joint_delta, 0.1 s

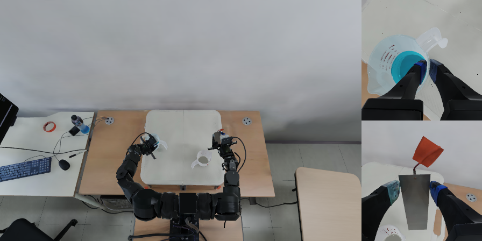R joints 8 19 2 87 19 19 -15, 420 -179 245, 94 26 -20, 27 -96 -1, 44. L joints -46 -37 64 38 -29 -39 -5, 401 187 108, 49 -52 -70, -80 -59 -12, 4. Camera -112 6 1365, 48 2 -88, 2 -100 -1

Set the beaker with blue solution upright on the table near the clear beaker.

R500500500500500500500487 L499499500504497502503496
